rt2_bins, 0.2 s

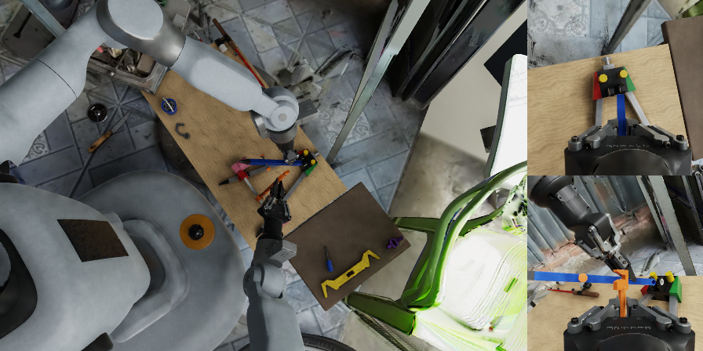R 452 -18 264, 64 69 -34, 52 -72 -46, 9. L 514 11 252, 3 -23 -97, -21 -95 22, 12. Camera 279 -181 1424, 13 17 -98, 81 -58 0

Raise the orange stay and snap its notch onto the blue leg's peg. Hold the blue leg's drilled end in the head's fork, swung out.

0 128 128 128 128 128 128 255 129 128 127 129 128 127 255
